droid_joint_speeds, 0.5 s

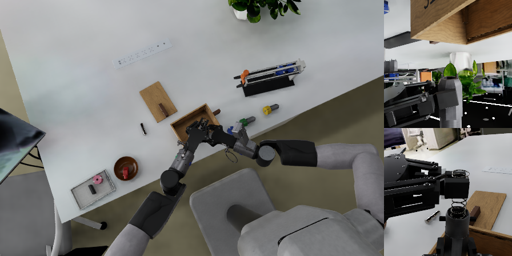R joints 28 40 -73 -105 56 -9 -22, 450 45 157, 75 64 -18, 60 -76 -24, 25. L joints -72 62 102 -112 109 7 -3, 464 39 233, 61 -76 -24, 78 63 0, 14. Camera 283 172 1120, 20 -9 -98, -41 -91 0

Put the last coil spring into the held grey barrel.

[0.00, 0.00, 0.00, 0.00, 0.00, 0.00, 0.00, 0.83, 0.04, -0.01, 0.02, 0.03, 0.04, 0.05, 0.00, 1.00]
